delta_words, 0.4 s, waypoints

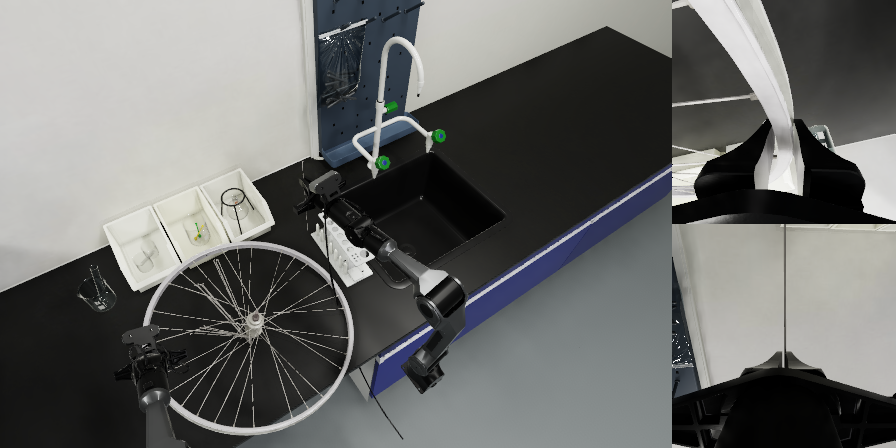R -85 864 820, -65 1 76, -76 -2 -65, 3. L -477 1102 418, -40 79 46, -88 -19 -44, 14. Camera 1235, 0 79 62, 100 0 0

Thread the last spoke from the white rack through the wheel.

R left 42 down 12 near 56 tipnear 2 ccw 8 close 3 L right 0 close 5
